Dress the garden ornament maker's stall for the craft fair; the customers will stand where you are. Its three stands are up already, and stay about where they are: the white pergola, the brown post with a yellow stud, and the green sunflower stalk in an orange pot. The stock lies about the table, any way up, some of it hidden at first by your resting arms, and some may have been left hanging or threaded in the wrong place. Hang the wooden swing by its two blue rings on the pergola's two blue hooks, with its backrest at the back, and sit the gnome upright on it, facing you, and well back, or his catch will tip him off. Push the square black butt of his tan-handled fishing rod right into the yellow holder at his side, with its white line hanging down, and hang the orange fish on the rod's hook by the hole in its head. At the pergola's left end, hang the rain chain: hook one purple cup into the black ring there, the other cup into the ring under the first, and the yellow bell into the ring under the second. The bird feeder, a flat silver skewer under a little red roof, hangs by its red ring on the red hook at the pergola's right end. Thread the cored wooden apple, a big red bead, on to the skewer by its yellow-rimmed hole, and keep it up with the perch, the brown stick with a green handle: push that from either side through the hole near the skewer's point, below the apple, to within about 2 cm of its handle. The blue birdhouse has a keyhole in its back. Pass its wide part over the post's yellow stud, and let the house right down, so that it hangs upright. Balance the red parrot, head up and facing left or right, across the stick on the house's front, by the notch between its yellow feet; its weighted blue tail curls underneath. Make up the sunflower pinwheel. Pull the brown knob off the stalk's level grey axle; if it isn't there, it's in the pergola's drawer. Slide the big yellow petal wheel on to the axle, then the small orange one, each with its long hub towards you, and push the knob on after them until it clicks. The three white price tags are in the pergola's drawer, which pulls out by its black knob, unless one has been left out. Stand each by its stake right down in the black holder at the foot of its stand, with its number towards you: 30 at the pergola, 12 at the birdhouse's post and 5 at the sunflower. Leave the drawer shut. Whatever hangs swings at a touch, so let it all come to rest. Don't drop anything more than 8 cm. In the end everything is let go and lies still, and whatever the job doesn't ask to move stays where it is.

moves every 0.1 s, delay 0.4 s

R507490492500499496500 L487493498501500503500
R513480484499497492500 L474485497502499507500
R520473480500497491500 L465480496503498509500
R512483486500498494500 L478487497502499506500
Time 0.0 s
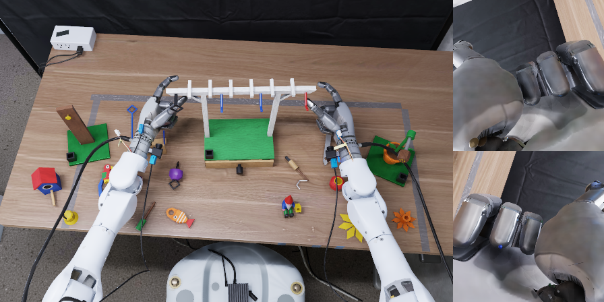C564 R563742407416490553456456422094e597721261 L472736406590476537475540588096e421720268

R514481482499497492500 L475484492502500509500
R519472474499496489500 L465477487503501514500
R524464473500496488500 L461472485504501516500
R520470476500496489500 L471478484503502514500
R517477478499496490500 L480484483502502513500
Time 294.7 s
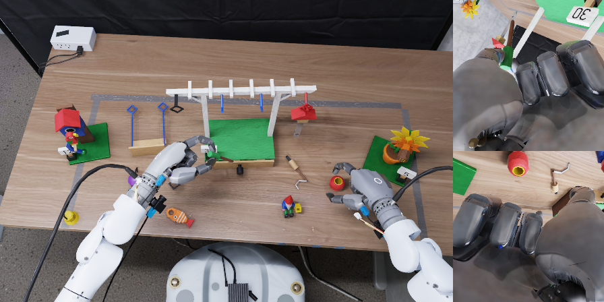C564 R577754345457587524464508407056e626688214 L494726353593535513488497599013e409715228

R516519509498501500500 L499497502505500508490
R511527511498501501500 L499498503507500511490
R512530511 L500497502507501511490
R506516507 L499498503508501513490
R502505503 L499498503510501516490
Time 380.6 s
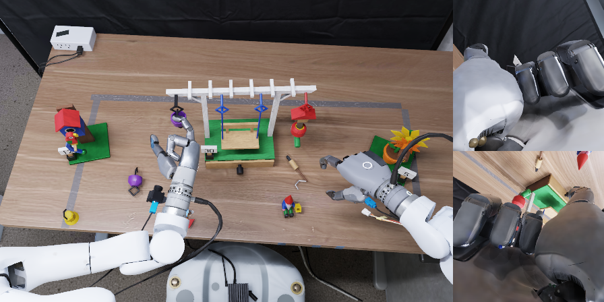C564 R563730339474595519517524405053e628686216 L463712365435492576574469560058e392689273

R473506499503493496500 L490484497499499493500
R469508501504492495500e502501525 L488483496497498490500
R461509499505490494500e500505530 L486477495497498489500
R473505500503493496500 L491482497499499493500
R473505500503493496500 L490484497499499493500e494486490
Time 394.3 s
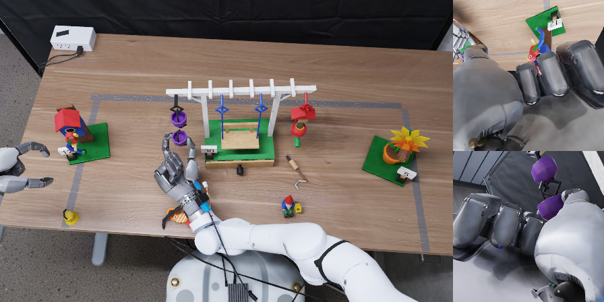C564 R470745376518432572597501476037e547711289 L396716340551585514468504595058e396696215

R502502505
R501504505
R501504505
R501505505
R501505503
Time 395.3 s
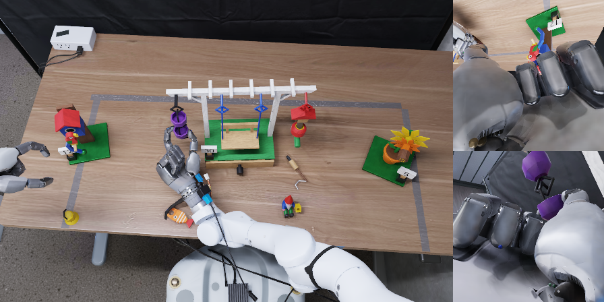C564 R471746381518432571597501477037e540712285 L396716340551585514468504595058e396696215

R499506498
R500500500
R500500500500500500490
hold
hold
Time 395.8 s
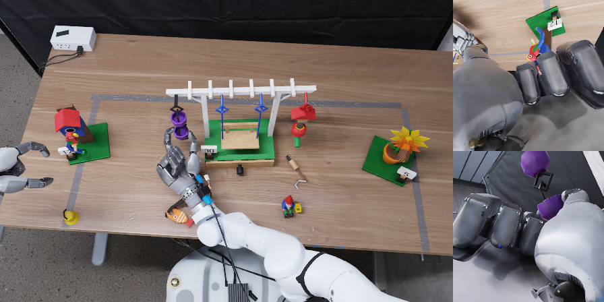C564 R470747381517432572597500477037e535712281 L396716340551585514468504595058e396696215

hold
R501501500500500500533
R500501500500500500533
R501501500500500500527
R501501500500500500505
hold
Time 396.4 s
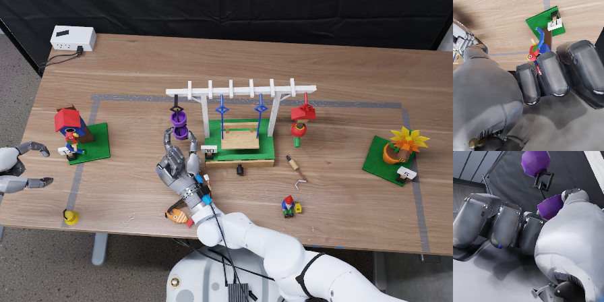C564 R470747381517432572597500477038e535712281 L396716340551585514468504595058e396696215

hold
hold
hold
hold
hold
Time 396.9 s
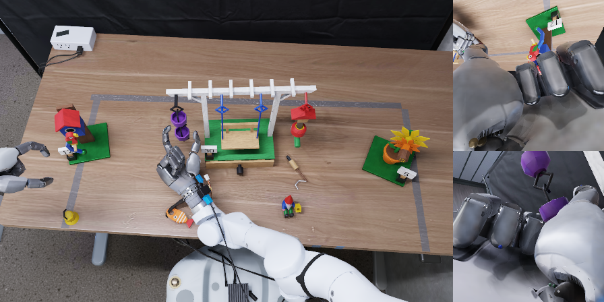C564 R470747381517432572597500477065e535712281 L396716340551585514468504595058e397697215

hold
R495501486 L496513495500497499483
R490501472 L491527490501494498483
R500500500 L500500500500500500500
R500500500500500500500 L500500500500500500509
R497499499 L498497503502500502507
R499499503 L498506497
R499499503
R501498504
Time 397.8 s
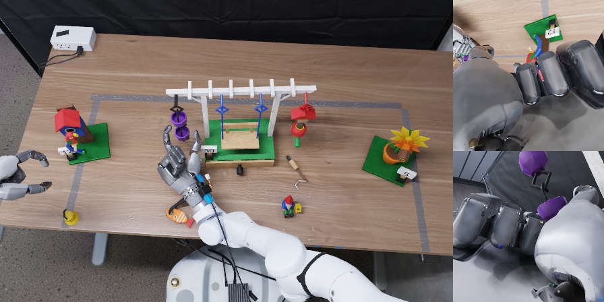C564 R471748382516433572597499478065e536712281 L394718339551584516466503594044e399698213

R501498503
R501498502
R501498502
R500498502
R500498502
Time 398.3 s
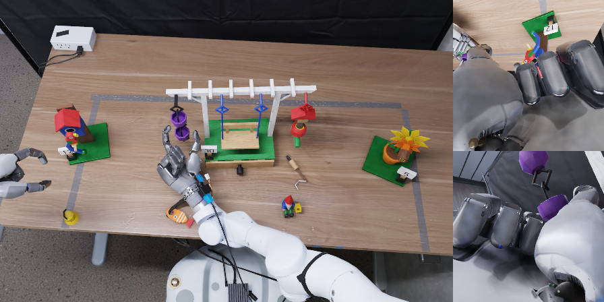C564 R470748382516433573598499478065e536712282 L393720339551584517465503594047e399698213

hold
hold
hold
hold
hold
R500499500
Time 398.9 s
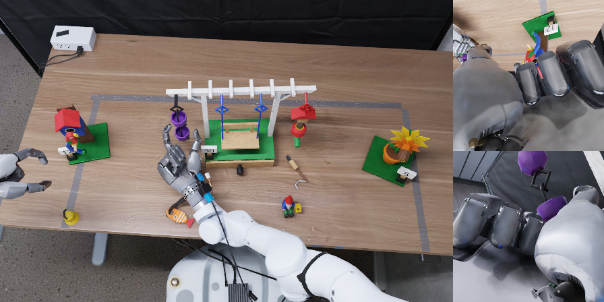C564 R471747383516433572598499478065e538712284 L394720339551584517465503594047e399698213

R500499500499500500500
R500498500e527493528
R500498498498500499500e534490535
R499495498497499499500e529488530
R496495495497498498500
R498496494496499498500
R499498494496500498500
R498498492496500499500
R498498492496500499500
R499499495
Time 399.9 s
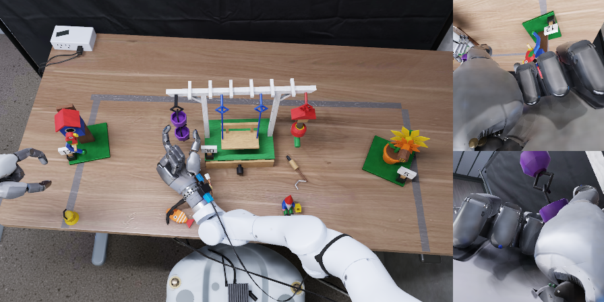C564 R470747382514436575597496478065e548708293 L394720339551584517465503594047e399698213

R500499495498499499500
R500500494497500498500e513499503
R500499493496500498500e514500503
R500499493496500499500
R499500493497500499500
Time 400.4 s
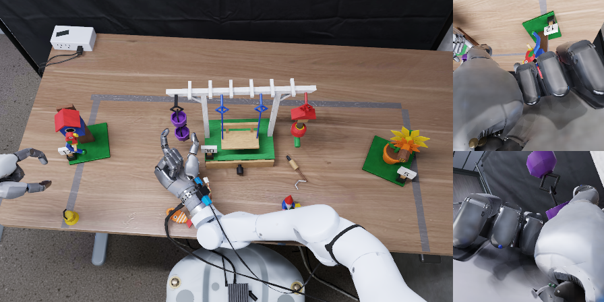C564 R469746378513440579597493479065e554705298 L394720339551584517465503594047e399698213

R500500497
hold
hold
hold
hold
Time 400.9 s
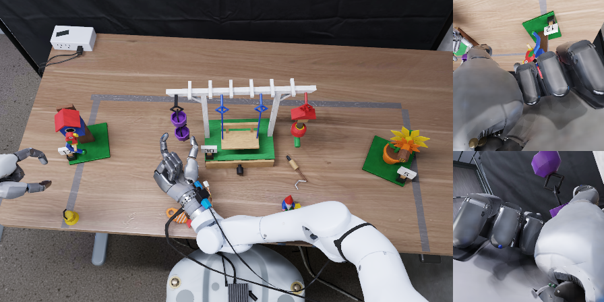C564 R469745376511444582597489479065e558704299 L394720339551584517465503594047e399698213

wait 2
R499497491495501499500 L496514495500497499494
R499495482490501497500 L492527490501494499494
R495490476488500497500 L492537485500493498500
R496490484489502502500 L493537485500493497500
R497490492490505506500e505506496 L492537486501493497500
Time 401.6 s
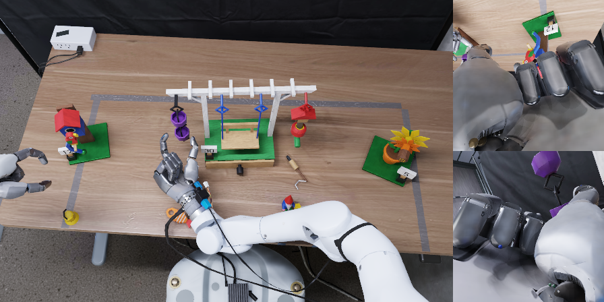C564 R469746375511445583597488479065e559703300 L393720339551584517464502593046e399699212

R499494496490506506500e503510492 L492536487501493497500
R500498494489507507500 L492536486500493497500
R499497494489507507500 L491536487500493498500
R499495495489506507500 L491535487500493498500
R498493495489505507500 L492535487501493497500
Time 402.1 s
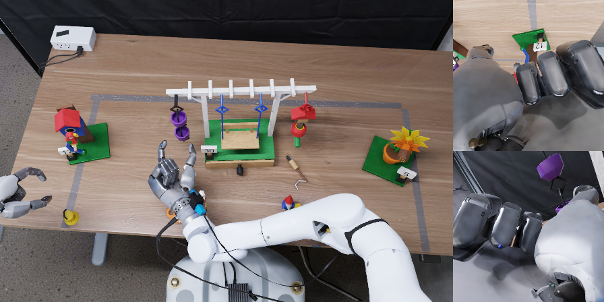C564 R469743368518463591596486475065e564701302 L388738332550583526453501588043e409704206

R499493495489505507500e503510491 L492536486501493497500
R500494495489504507500e504513489 L492537487501493497500
R501497493488505508500 L497537493501494498500
R501496493488505508500 L502538499500495498500
R500494494489504507500 L506533502500496498500
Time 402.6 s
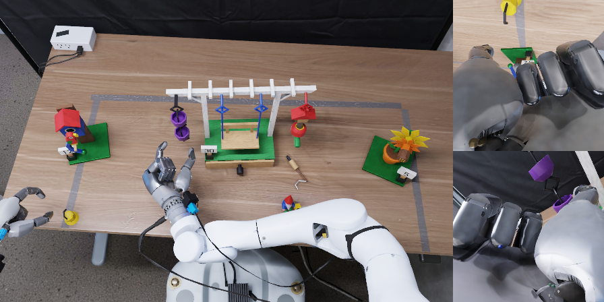C564 R469740367531483593594491467065e564703300 L383754326549581533442501582043e416708203

R501492494488504508500 L505518503
R503490493485505510500e502511489 L503505502
R504488493484505512500e504514487 L500500502
R506488492483506513500
R509487494484506513500
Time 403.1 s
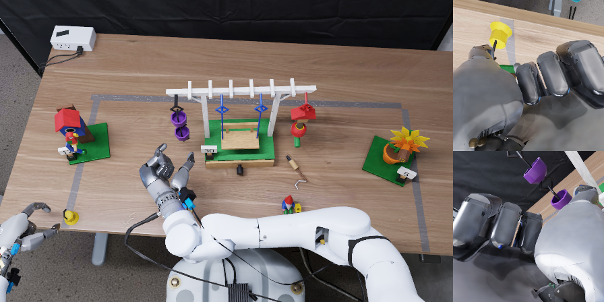C564 R469739363539507592592496461065e565707297 L382770324547580537436502577043e421712203

R509485495485505513500
R513485497486505514500
R515485498486505514500e511510488
R519485499486506514500e513511487
R521486499486506515500
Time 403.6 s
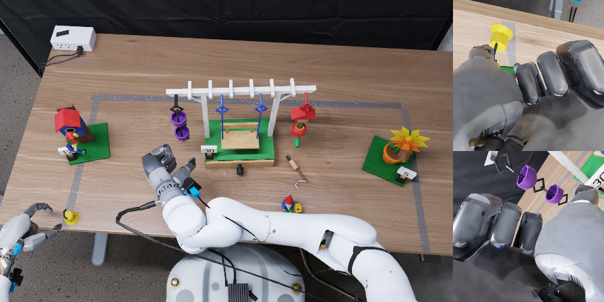C564 R472733359541541582589503454065e567711293 L382770325547580537436502577043e422712203

R526486502487507515500
R529487503488507515500
R533488503489508515500
R535489503489508515500
R538492503489509515500
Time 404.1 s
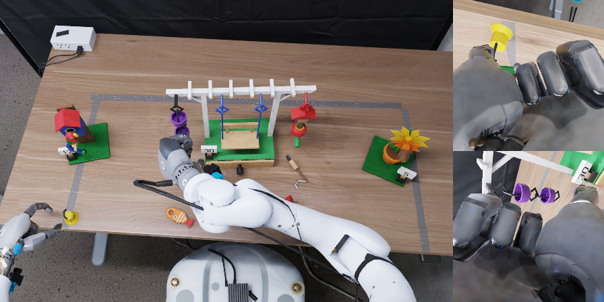C564 R481726357533568565582513445065e574713289 L382770325548580537436502577043e422712203

R540493504490509514500e536499483
R528497503493506509500e529496490
R529498503495507508500
R531498500493507510500
R532500501493508509500
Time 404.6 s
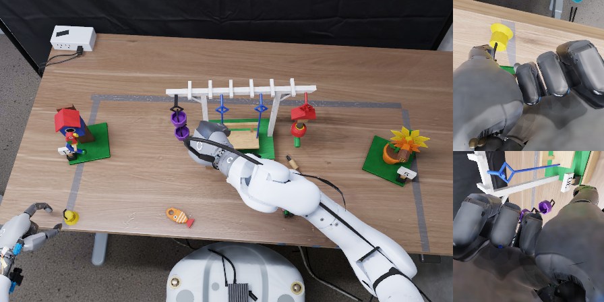C564 R497721357519586547569522431065e587715282 L382770325548580537436502577043e422712203

R533500502494508508500e529493481
R535501499493508509500e533490477
R538502501494509508500
R537502500494509508500
R537503498494509508500
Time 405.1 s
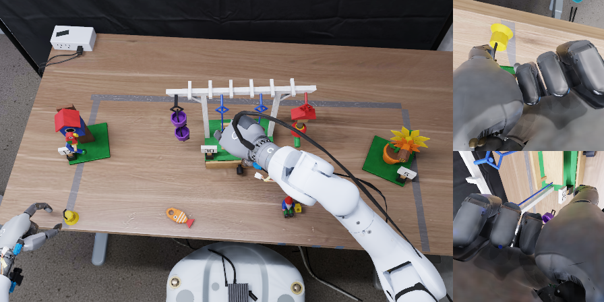C564 R510720357511592537559524423065e598714274 L382770325548580537436502577043e422712203

R539503499494510508500e523492470
R539504498494510508500e522491469
R540505497494510507500
R540505496494510507500
R540504497494510508500
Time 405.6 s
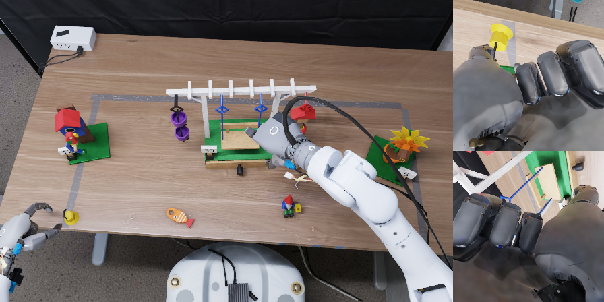C564 R527720356501596527544524413065e610711262 L382770325548580537436502577043e422712203

R542504497494511508500
R542504497494511507500
R526504498496507504500
R526503498496507505500
R531502496495509507500
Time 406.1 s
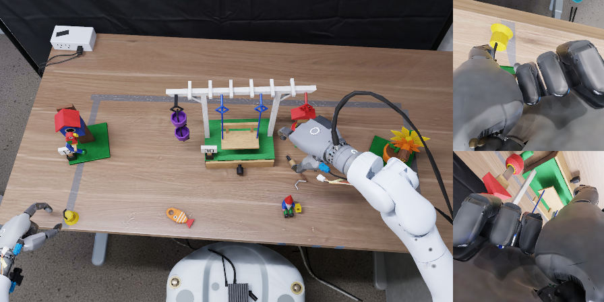C564 R547721353490598517524519405065e616709246 L382770325548580537436502577043e422712203

R541503497494512508500
R541502497495511508500
R541501497495511508500
R540500496495511508500e501498481
R540499497495512508500e501497482
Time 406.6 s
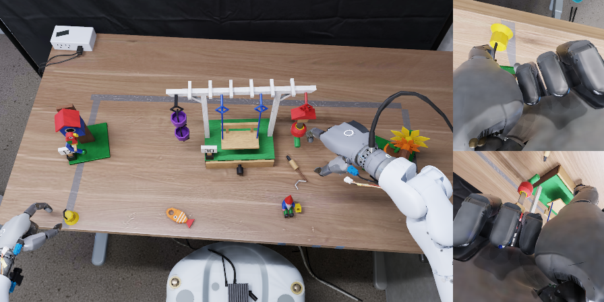C564 R560721351482598513511515402065e616709237 L382770325548580537436502577043e422712203

R541499497496512508500
R538499497496511508500
R538498497496511509500
R537496498497511510500
R534497498497510509500e502495489
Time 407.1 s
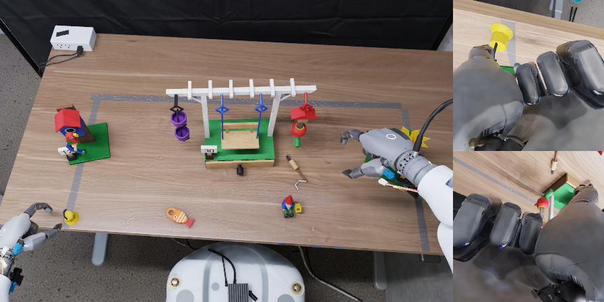C564 R580720349469595510490507401065e615710228 L382770325548580537436502577043e422712203

R522499498498506506500e505493490
R518499498499505504500
R517499498499505504500
R517498499499505505500
R513499499499504504500
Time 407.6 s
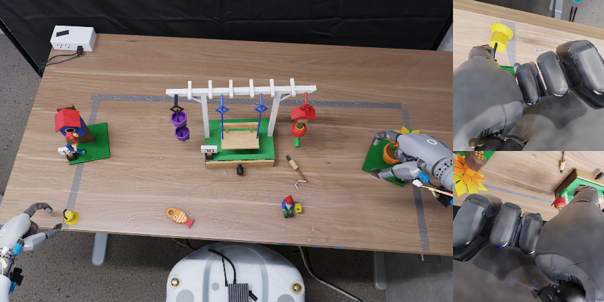C564 R595718347457590511474500403065e614710224 L382770325548580537436502577043e422712203

R511499500499504503500e503495495
R509499500499503503500e504494495
R510501499499503503500
R510501499499503503500
R509500499499503503500
